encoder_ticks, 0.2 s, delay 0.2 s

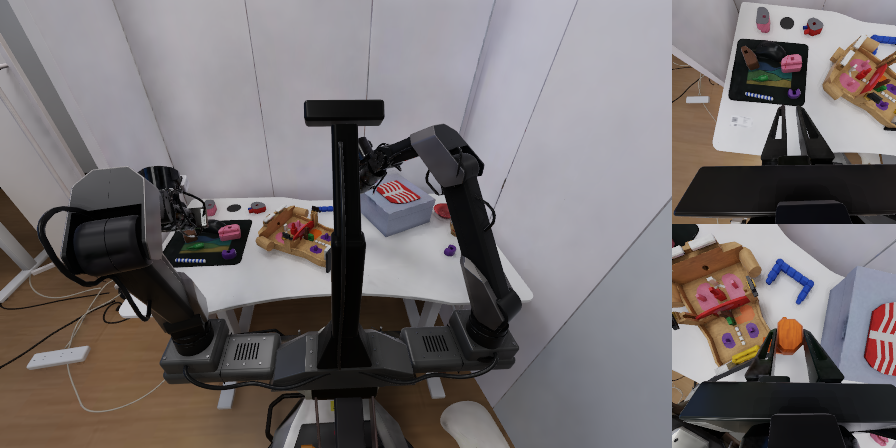R joints 36 121 -93 17 -7 -4, 434 -43 179, 54 32 -78, 57 -82 6, 33. L joints 20 61 -26 1 -11 5, 241 381 221, 74 10 -66, 15 -99 1, 13. Camera -367 25 673, 79 -2 -61, -3 -100 0
2457,3429,990,2245,1963,2000,33,2276,2740,1755,2055,1927,2109,13

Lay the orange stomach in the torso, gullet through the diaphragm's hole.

2481,3513,1067,1957,2165,1882,20,2290,2724,1770,2048,1923,2113,13
